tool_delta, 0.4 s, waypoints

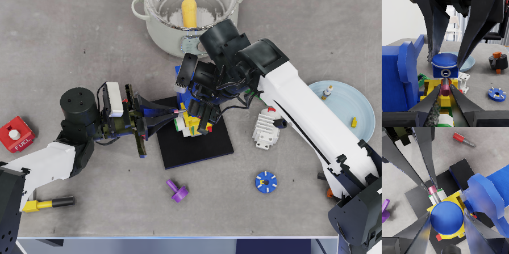R 8 694 363, -44 89 14, 28 -2 96, 35. L -40 717 354, 97 8 24, 24 -2 -97, 9. Camera 878, 0 91 41, 100 0 0

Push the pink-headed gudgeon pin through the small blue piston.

R499499501501501500465 L493501501500499499491
